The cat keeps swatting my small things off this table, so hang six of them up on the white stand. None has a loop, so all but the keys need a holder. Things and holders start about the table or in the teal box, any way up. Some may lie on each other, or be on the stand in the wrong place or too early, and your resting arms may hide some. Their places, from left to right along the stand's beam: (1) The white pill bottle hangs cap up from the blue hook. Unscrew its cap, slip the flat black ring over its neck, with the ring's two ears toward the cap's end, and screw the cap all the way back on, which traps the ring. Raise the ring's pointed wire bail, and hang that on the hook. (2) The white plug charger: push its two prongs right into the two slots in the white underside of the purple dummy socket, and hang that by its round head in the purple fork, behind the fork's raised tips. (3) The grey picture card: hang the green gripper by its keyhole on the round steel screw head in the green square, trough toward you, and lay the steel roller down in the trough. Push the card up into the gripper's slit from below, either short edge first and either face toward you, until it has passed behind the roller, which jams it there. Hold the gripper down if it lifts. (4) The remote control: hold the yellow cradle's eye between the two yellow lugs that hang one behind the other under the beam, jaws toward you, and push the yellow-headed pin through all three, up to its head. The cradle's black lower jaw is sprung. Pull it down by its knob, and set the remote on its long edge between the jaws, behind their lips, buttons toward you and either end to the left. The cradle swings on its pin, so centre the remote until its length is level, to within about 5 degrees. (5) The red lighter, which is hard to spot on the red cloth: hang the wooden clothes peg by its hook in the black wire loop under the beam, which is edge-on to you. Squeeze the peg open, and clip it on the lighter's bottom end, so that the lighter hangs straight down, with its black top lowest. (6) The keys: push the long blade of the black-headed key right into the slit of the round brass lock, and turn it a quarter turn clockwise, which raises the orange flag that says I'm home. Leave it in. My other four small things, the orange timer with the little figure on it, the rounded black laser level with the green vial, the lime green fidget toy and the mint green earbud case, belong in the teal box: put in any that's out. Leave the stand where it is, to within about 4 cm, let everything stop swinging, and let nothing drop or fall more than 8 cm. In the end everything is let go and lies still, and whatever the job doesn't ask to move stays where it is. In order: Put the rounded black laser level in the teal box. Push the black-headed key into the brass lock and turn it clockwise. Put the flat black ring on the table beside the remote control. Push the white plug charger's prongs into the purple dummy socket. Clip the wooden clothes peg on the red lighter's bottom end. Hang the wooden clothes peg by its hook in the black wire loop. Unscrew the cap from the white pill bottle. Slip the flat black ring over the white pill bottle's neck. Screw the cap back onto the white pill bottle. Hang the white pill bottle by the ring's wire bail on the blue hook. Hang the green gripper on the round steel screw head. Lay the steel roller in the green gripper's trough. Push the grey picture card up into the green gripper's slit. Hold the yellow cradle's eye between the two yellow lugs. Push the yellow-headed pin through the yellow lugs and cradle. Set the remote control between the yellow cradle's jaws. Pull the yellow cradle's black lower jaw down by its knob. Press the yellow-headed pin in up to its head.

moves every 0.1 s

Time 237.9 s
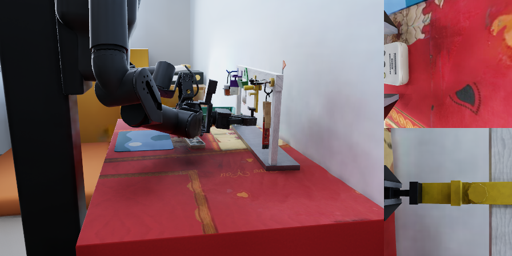C514 R552559512599509507507500400014e458523440 L499581538512586451597500523071e416521594

L500501499500501500460
L500501500500500500460
L500501501500500500460
L500501501500500500460
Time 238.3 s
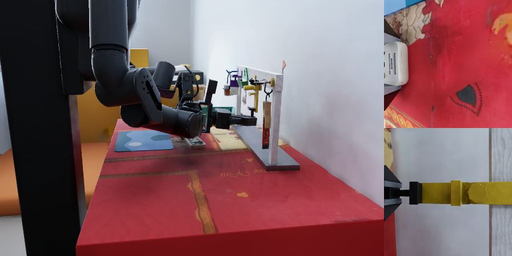C514 R552559512599509507507500400014e458523440 L499581538512586451597500523053e417521594

L500500501500500500460
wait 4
L500485502
L500469503
L508464502502501491490
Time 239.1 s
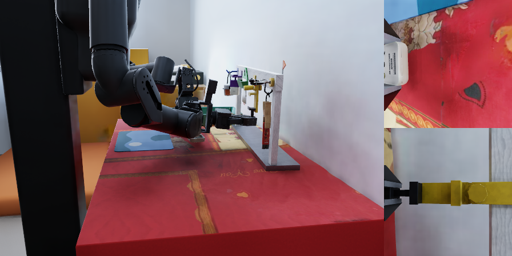C514 R552559512599509507507500400014e458523440 L499574539514587452597498523053e416520596

L514466500503501484490
L512476496502502482490
L513484495502502481490
L513487495502502482490
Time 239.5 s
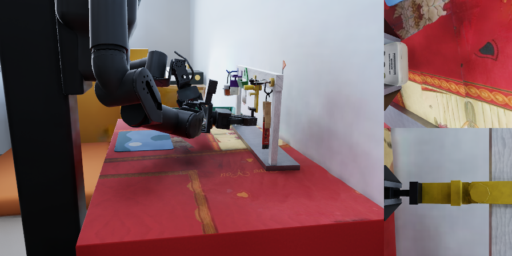C514 R552559512599509507507500400014e458523440 L506565540535583456593471521053e412518599

L514485494502503481490
L514484493502503481490
L518481492501503479490
R498500502 L521478492501502478490
